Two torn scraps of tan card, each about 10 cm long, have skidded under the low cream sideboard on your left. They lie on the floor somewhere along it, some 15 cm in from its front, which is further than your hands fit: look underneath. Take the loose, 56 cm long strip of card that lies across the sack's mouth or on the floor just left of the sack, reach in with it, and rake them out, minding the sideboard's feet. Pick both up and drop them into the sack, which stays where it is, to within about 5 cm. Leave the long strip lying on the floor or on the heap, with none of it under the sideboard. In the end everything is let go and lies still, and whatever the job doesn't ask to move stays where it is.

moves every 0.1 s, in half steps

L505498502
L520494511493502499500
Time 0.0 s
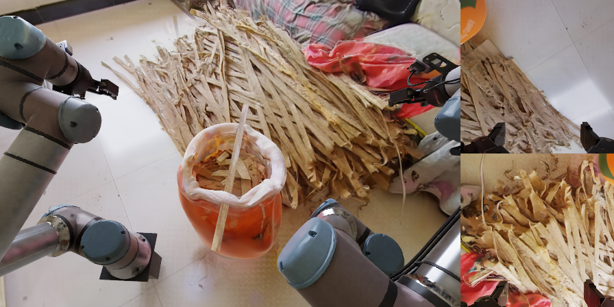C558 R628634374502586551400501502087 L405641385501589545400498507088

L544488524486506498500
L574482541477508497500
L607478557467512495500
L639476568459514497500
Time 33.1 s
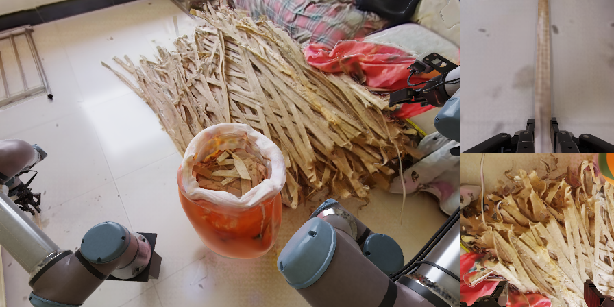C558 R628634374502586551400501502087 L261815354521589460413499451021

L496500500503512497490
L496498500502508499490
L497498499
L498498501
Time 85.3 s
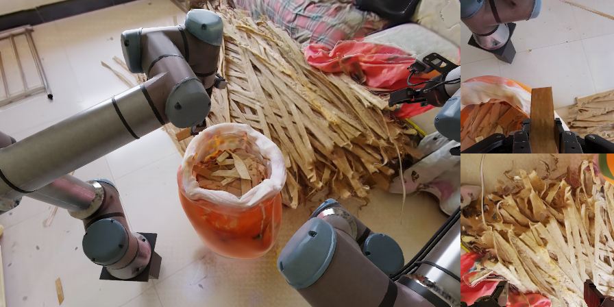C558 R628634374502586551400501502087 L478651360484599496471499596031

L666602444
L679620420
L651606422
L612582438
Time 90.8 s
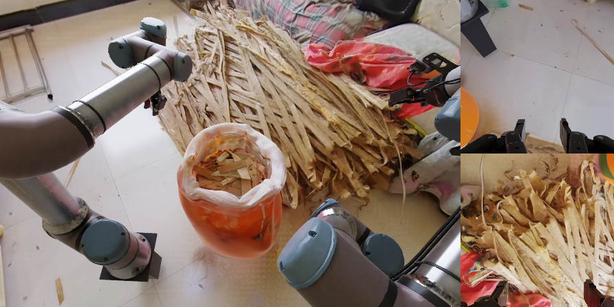C558 R628634374502586551400501502087 L425688411478596480426497567044

L269654542493458508500
L316620527494466507500
L255660508493456508500
L306624499494466505500
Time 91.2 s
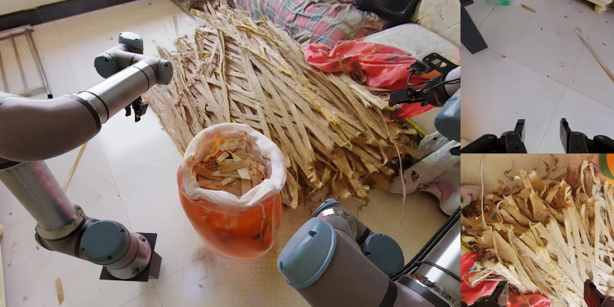C558 R628634374502586551400501502087 L401704415479594474416496554044

L247662471492456506500
L301624468493466503500
L246662431489456505500
L304626438491466504500
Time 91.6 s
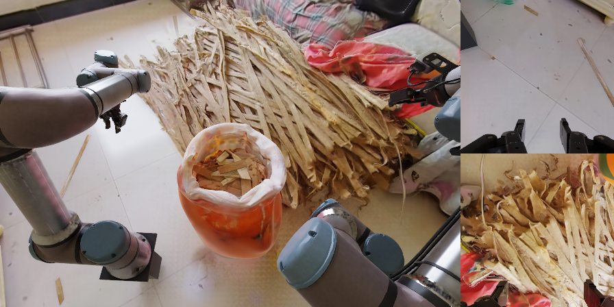C558 R628634374502586551400501502087 L374722412482593468409496540044

L255662392488456503500
L313624408492466502500
L271660356490456502500
L326622379492466502500
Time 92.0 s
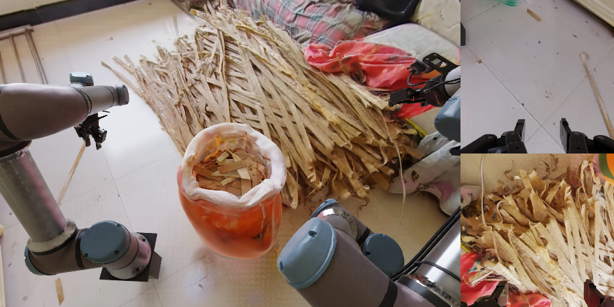C558 R628634374502586551400501502087 L349740401486591462403496525045

L294654324489456501500
L345616358491466500500
L323646300488458499500
L369610338491468500500
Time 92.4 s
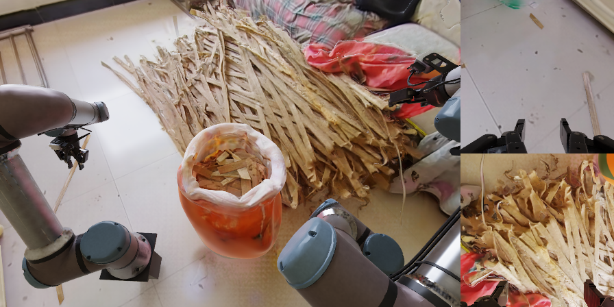C558 R628634374502586551400501502087 L328756382493590457400496509045

L356638280488460499500
L394604326491468500500
L391628271490460498500
L422596320492470497500
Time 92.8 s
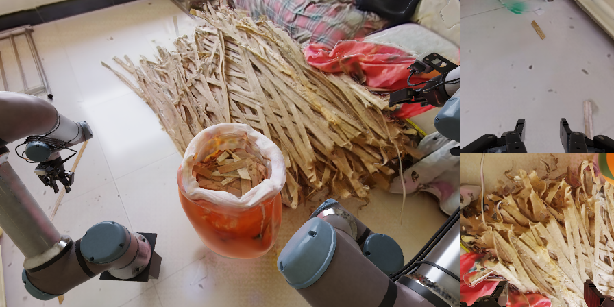C558 R628634374502586551400501502087 L314771359500588453400497494045

L423618269489462496500
L446588320492472497500
L453606273491464495500
L470616241491460495500
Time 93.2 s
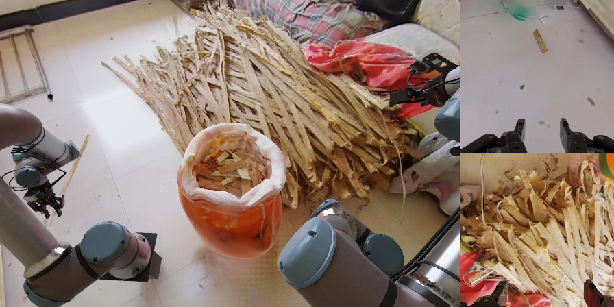C558 R628634374502586551400501502087 L307784335508586450402497481045

L481594285492466497500
L498600265491464495500
L518598265493464494500
L521574315493472494500
